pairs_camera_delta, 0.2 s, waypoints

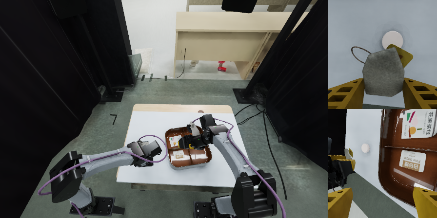R 114 198 744, -61 42 67, 78 22 58, 69. L -107 296 787, -1 42 91, 100 -6 4, 41. Camera 870, -2 -63 -78

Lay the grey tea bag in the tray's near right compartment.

R: grip=-1 | L: position x=+0 y=+0 z=+0 rotation rx=-0.1 ry=-0.1 rz=+0.1 grip=-4
